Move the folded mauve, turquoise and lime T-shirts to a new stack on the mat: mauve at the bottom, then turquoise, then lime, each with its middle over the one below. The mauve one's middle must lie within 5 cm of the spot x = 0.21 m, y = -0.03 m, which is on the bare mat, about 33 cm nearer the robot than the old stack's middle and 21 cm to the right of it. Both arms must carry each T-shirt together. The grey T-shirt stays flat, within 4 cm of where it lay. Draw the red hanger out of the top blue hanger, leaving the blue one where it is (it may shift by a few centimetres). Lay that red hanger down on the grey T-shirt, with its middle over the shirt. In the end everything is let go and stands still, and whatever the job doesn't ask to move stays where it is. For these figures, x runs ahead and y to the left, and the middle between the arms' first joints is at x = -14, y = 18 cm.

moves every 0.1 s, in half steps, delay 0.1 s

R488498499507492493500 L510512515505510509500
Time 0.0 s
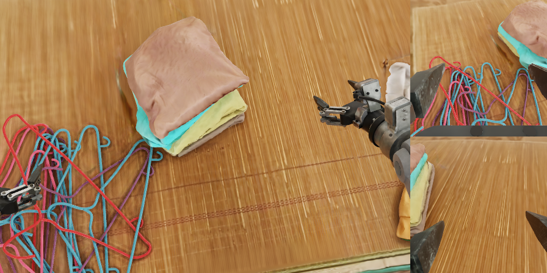C570 R571746368464556574590499544088e613695222 L414712313512557581599499486088e401668163

R476498499514484485500 L519522528510518517500
R468500496516478482494 L526536533510524521500e449466538
R466500494516474480494 L528538535511526523500e446468546
R468502494517474478493 L526540537511526525494
R468502496519476478500 L526540535511526523494
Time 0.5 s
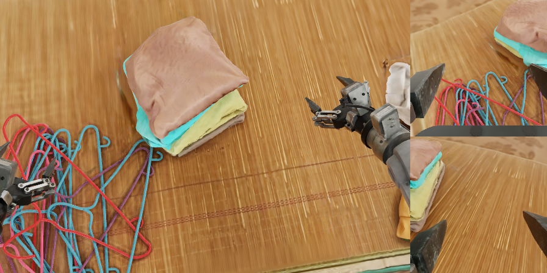C570 R564745368460552576580480556083e617692223 L419717322517551584593519469088e392663170

R468500496518476480495 L526536535511526523493
R470502497518476480500 L524536535511526523500
R472500499519476478495 L524534535511526523500
R472500497516476480500 L520534535511524523500
R472498499518476480495 L520532535513524524500
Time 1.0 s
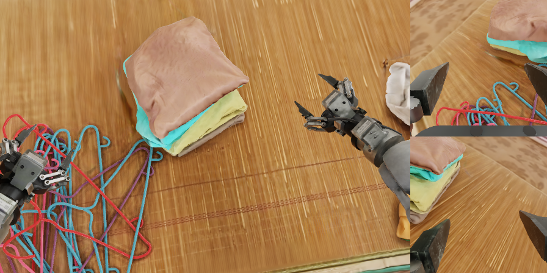C570 R557744368453547575563458566077e621689226 L425723330526546585579541454081e388664181

R474500499519476478500 L522532537513526524500
R474502499518476480495 L522532535511526523494
R474498499518476480500 L520530537513526526494
R476500499518478480495 L520530535513526524494
R472498499518478480500 L520532535511524523500
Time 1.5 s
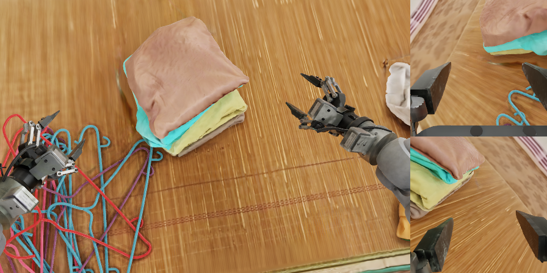C570 R548743367445544571536436567070e624686231 L432731340537542583551565444076e388671192

R472500499519476478495 L520532537511524523500
R474496501518476480500 L522530537513526524500
R476496501518476480500 L520532537513524526500
R474498501518476480500 L520532537513524524500
R472498501518476480495 L524530537513526524494
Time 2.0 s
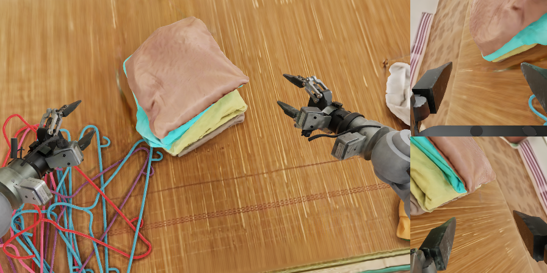C570 R541742367438543566509420560065e625684237 L438738348546542578521581445075e391678204

R472498501518478480495 L520532538513524524494
R472496501521478478493 L522532541513524524493
R470496499520476480500 L522534539511526523500
R470496499518476480495 L522532541511526523500
R470498501519476478500 L521532543513524526500
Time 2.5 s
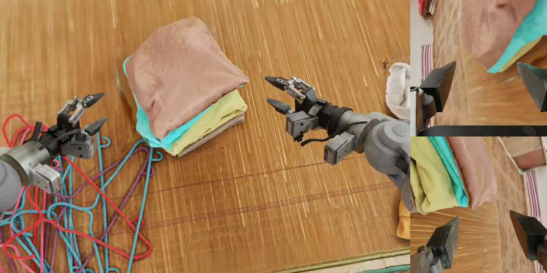C570 R533741366433543561484412546058e625683242 L444745357554543572492588453067e395683216

R467498504516478482495 L523534541512520521500
R471502507512484487500 L522532535508516515500e511494562
R477504505509488491500 L515526528505512511500e504488553
R477508505504494496500 L512524521501508508495
R483512510502498498500 L512520517500502504495
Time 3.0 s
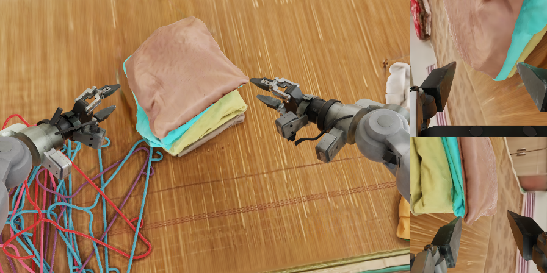C570 R526741367430546555465411530052e623683249 L449752366559546566470589465067e398683231

R483512510 L515518512
R487510509 L509514509500502500500
R489508507 L509510509e497488522
R489510507502498500500 L505510511e496486522
R489508507 L507514509502502504500
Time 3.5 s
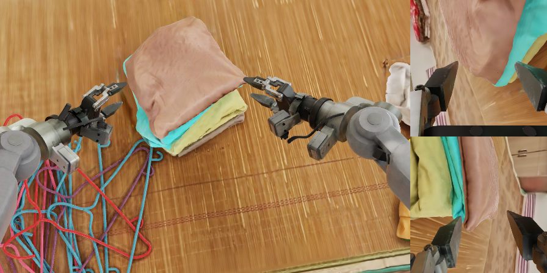C570 R523744369430546555464411528052e620685251 L453755369559547566469588465063e401683236

R489510505 L505514509
R494506503 L507508505
R496502502 L502502502
hold
hold
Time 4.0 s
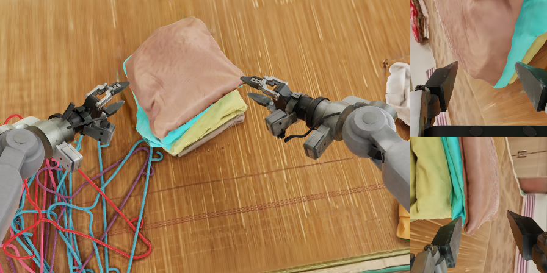C570 R521745370430546555464411528052e618686252 L453757371559547566467588466063e402683239

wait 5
R487512509 L515510514
R474522517498500498500 L529520527498502500500
R463520522 L537518532
R465512526 L526512533
R476510519500502500490 L513510524500500500488
R484510512500502500490 L509510513500500500488e505490525
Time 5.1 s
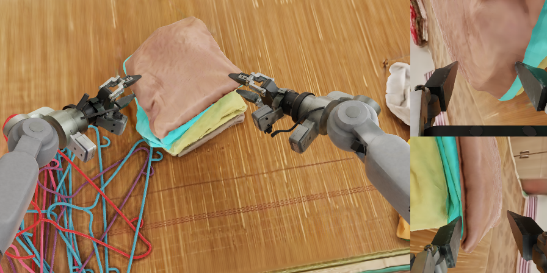C570 R515749374430547554463412528051e612689256 L460760377560547565467588466061e407685246

R496512504500500500476 L498512502500498500472e496488516
R500510502500500500481 L494514495500500502478
R504510498500500500471 L495514493500500500466
R502510498502500500480 L494510495500500500476
R502510498500500500476 L495510493500500500472
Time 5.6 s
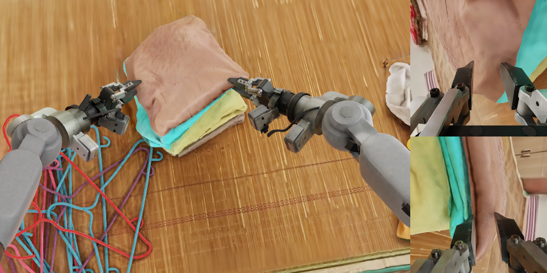C570 R514752375430547554463412528022e610690258 L460762378560547565467588466025e408683249

R504510496500502500480 L495510493500500500480
R504500498500502500481 L496504496498500500481e491488505
R504496498500500500481 L496500496498500500481e487486507
R504470500500500500481 L496474498500502502482
R506446503 L498448500
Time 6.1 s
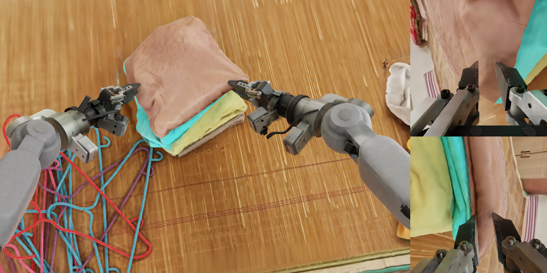C570 R514752374430547554463412528019e610690257 L460762376560547564467588466019e406682249

R506418505 L500418504
R506406505 L499404506
R506406505 L499406506
R505414507 L499412506
R505448507 L500448504
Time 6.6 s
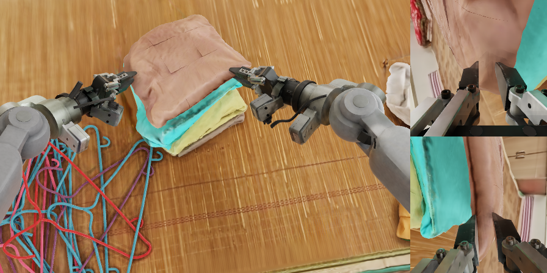C570 R514734374430547554463412529018e616686257 L460745376560548564467588465018e398676245

R503476506 L500476504
R504496502
R504498500
R504498500
R504496500
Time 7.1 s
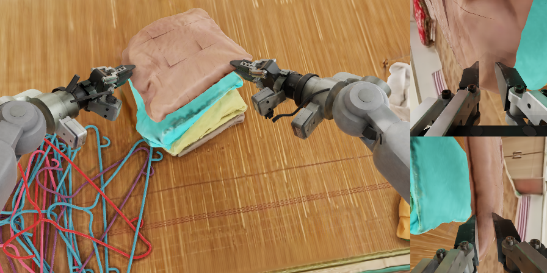C570 R514730374430547555463411528018e617685257 L460740377560547564467588466018e396675244

hold
hold
hold
hold
hold
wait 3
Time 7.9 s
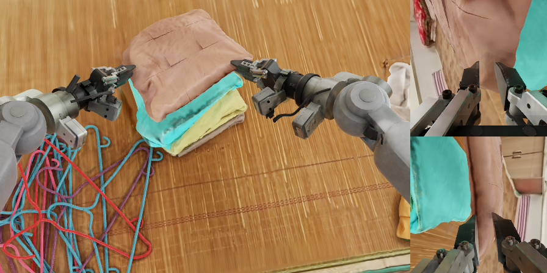C570 R514729374430546555463411528018e617685257 L460740377560547564467588466018e396675244

hold
hold
hold
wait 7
R516502482 L516500482
R534502466 L534498464
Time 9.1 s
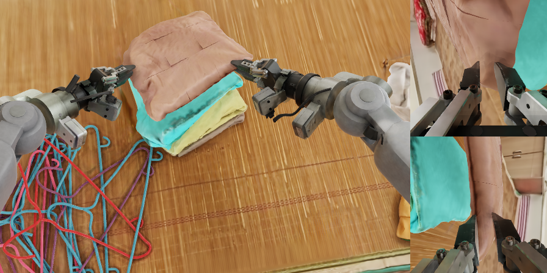C570 R514729374430546555463411528018e618684256 L460740376560547565467588466017e396675243

R548506451 L550496449
R552506448 L555494446
R553506446 L557494444
R553506446 L557496442
R553506444 L557498440
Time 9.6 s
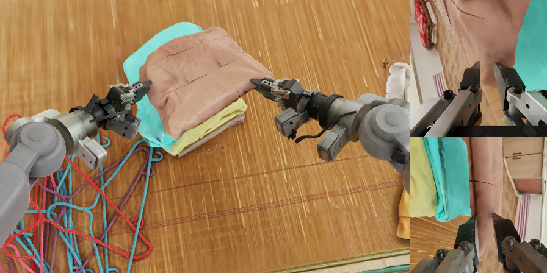C570 R525729362430546555463411528018e629678246 L471738365560547565467588466016e393676236

R555506444 L559498440
R555506444 L559498440
R553506444 L559498440
R553506442 L559502438
R553506442 L559502438
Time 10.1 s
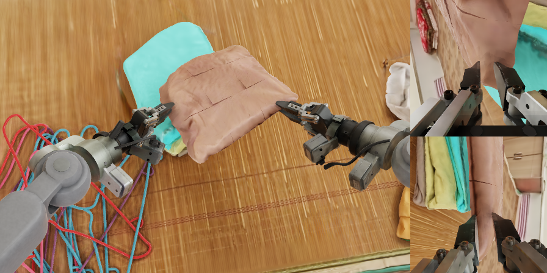C570 R538729349430546555463411527018e640665236 L483738352559547565467588466016e392677229

R553506442 L559500438498500500490
R553508442 L559500440
R553508442 L559500440
R553508440 L559500440
R553510440 L561502439e515522476
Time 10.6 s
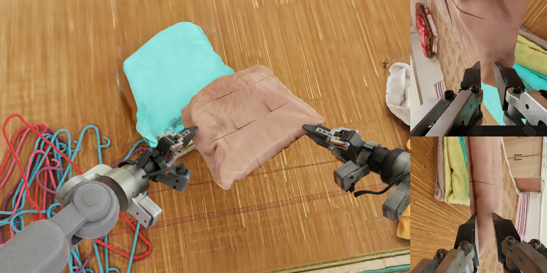C570 R551729336430545555464411527018e648646232 L496738338559548566467588466016e393679224

R553514440 L561504439e517524476
R553524440496498498490 L559508440
R553530440 L557512442
R551540441 L557524444
R549550443 L555530446
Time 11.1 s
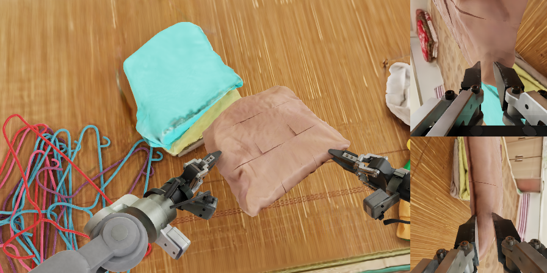C570 R562730324430545555464411526018e651627237 L507740326558548566467588466015e396684219

R544558449 L550538451
R541562456 L545544455
R537566462 L541550460
R532568467 L536554464
R529568471 L534556466
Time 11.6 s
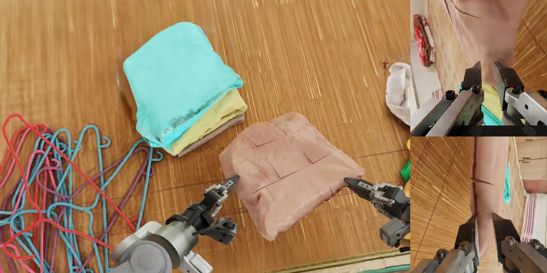C570 R573745312430547554462412527018e651633232 L517751315559548566467588466015e402690216

R527568473 L532556467
R529568473 L534556468
R529568473 L534556468
R529570473 L532554467
R527570473 L532554467
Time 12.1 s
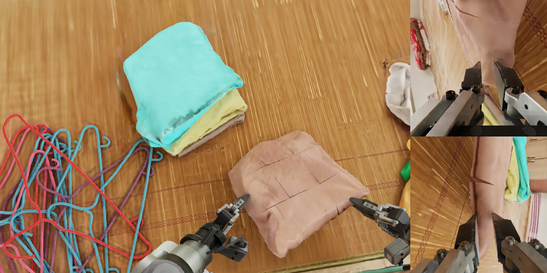C570 R578759306430547554462412527018e648646224 L523763309559548565467588466015e408695214

R527568475 L531554471e538524484
R523562476 L527550473e536522486
R516548482 L520536480
R510540487 L516530488
R507536491 L513528489
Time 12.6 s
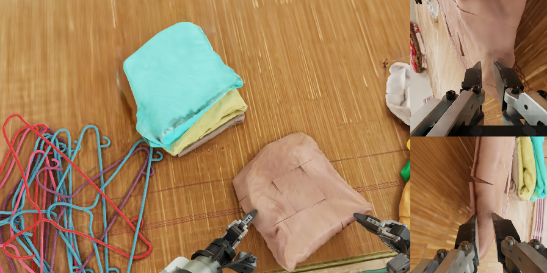C570 R584773301430547554462412528018e644658219 L529775303559548565467588465014e416699211

R505532491 L511528489
R503526490 L511522489500500500489
R501522492 L513516491500500498492
R497520492 L513514491500500498492
R497516492 L511512493500502500491
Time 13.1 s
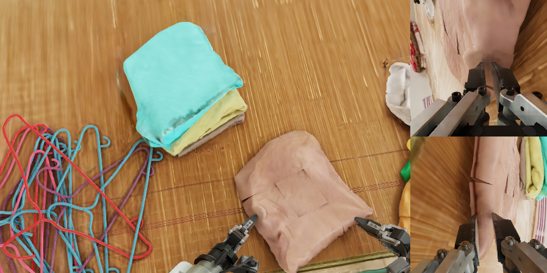C570 R586780300431547555462412528018e641664219 L530781302558547566467588466009e419701211

R500500500 L500500500500500500492
R500500500500500500490 L500500500
hold
R498504498 L506498499
R498504496 L506498499
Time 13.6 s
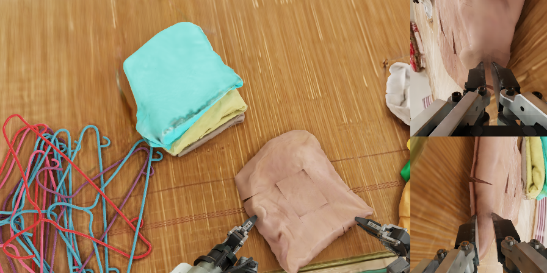C570 R587780300431547555462412527018e640665219 L529782302558547566467588466009e419701211

R498504496 L506498499
R499504494500500500527 L504494498500500500537
R501502494500500500527 L502490496500500500537
R501500492498500500523 L503488494500502498531
R501498492498500502508 L505486493500502498512
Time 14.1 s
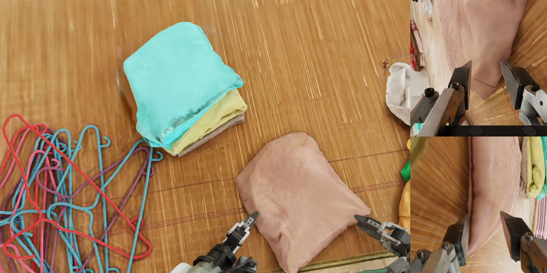C570 R587780300431547555462412527037e640665219 L529782302557548567467588466033e419701211

R500498496 L507490495
L508492497
L508496497
L508496497
L508496497
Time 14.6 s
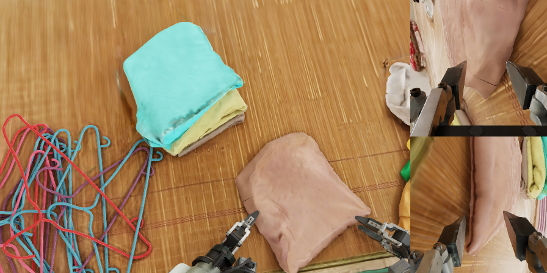C570 R588780299431547555462412528044e641664219 L528781301558547566467588466044e418701210

L506498497
L504498496
L504498498
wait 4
R516488488 L483488488
R531476475 L464478478
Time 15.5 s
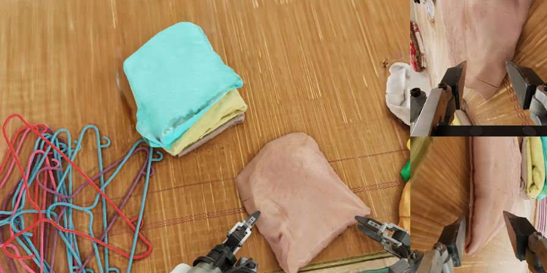C570 R588780299430546555463411528044e641663219 L529780301558547566467588466044e417700210

R529464475 L450468494
R516454486 L452460519
R498450500 L451450541
R491454505 L451452545
R476458519 L451454545
